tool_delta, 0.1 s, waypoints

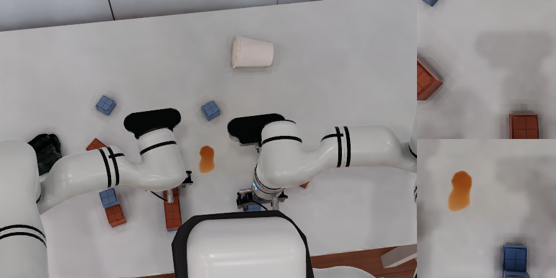R 99 1073 271, -1 100 1, 99 1 16, 46. L -78 1112 320, -2 99 14, 99 0 13, 47. Camera 1162, 0 94 35, 100 0 0

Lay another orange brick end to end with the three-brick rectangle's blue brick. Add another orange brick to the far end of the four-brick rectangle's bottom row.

R505521471499501494501 L495498487501499500501
